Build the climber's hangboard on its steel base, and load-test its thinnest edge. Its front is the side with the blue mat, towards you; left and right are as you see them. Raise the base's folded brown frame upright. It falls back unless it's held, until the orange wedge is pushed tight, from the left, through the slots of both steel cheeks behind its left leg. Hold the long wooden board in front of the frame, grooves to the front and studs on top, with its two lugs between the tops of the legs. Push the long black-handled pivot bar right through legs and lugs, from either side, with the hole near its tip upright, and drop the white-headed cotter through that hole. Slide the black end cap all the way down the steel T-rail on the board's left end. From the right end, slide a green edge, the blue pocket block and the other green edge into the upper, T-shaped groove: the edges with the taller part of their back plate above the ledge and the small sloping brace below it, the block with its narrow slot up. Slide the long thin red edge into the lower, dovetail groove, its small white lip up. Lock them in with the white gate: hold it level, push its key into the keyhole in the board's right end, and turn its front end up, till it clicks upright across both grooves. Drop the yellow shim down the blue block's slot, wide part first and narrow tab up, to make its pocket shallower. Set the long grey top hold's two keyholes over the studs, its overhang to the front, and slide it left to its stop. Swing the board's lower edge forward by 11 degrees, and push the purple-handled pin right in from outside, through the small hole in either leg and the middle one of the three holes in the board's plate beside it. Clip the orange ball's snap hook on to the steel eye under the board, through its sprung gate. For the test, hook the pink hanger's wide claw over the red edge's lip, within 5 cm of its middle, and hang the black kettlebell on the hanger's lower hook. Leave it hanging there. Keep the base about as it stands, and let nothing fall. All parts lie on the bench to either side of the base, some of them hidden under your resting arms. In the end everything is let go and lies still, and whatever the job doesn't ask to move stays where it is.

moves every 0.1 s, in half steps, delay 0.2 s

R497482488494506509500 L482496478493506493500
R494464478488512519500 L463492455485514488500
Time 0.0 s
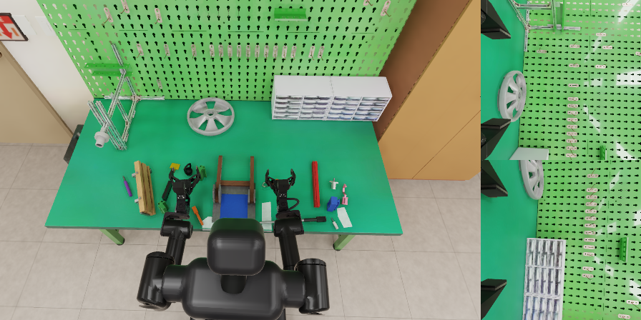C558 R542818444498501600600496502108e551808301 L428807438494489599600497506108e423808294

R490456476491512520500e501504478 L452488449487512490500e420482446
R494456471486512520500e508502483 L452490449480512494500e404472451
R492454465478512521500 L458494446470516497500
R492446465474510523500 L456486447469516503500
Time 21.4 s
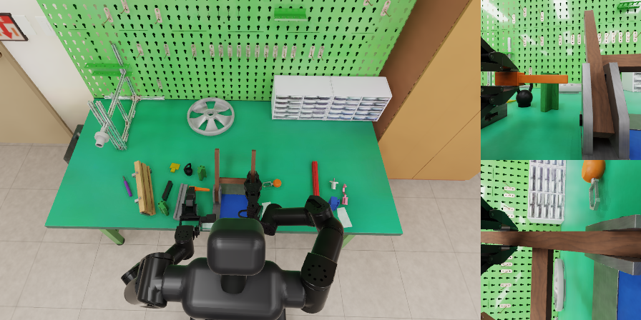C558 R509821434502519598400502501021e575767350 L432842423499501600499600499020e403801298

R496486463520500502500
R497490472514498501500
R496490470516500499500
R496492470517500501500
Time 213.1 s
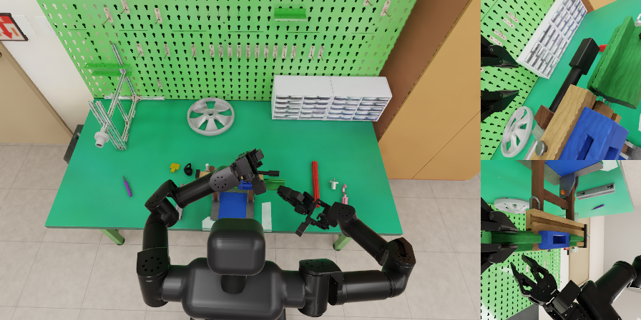C558 R536793398415500553500400499018e621752304 L513777434525565572413548487034e424765358

R495504496
R497506495
R497506495
R498506497
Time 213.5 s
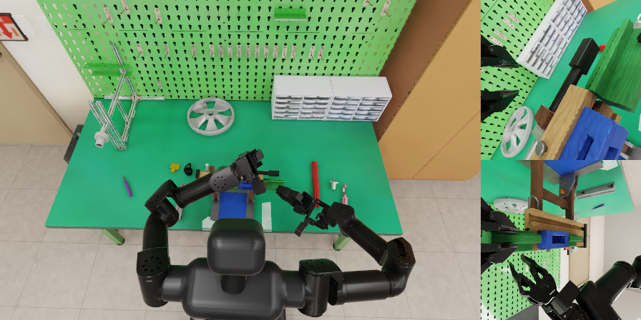C558 R535793398415500553500400499018e621752304 L513777434525565572413548487034e424765358

R495506496
R495508496
R497508495
R494506494
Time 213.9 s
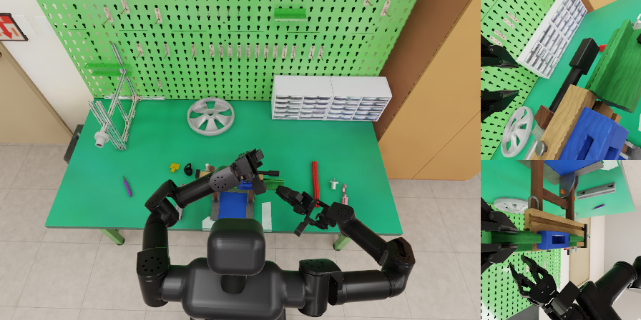C558 R535793398415500553500400499018e621753304 L513777434525565572413548487034e424765358

R492504495
R491504494
R490502495
R490502495
R491504494
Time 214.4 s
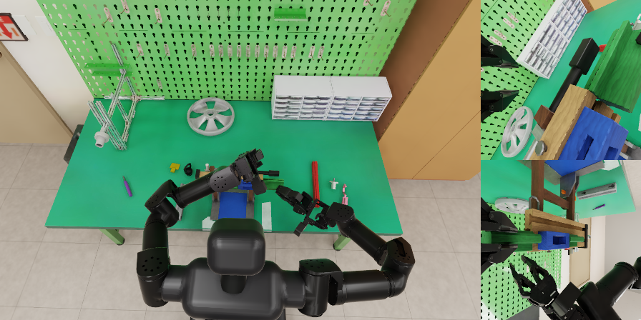C558 R535793399416500554500400499018e621753304 L513777434525565572413548487034e424765358

R490504492
R490502492
R491502494
R491504494
R491504494
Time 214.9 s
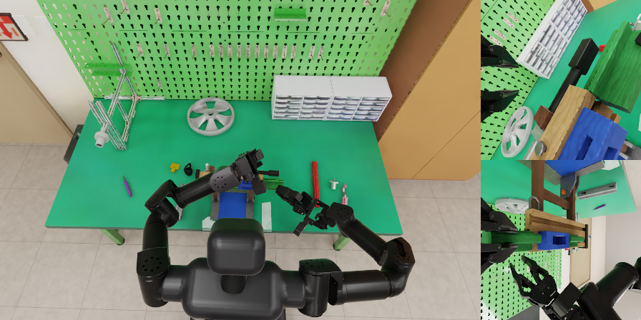C558 R535793399416500554499400499018e621753304 L513777434525565572413548487034e424765358

R491504494
R490502492
R490502492
R491502494
R491502494
R490504492
R495502491
R496502490
R496502490
R496502490
R496502490
R496502490
R496502490
R496502490
R498502492
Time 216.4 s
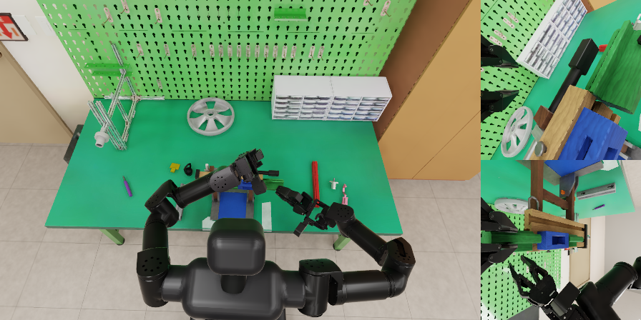C558 R535793398415500553499400500018e621752304 L513777434525565572413548487034e424765358

R499502494
R495502496
R494502499
R493502500
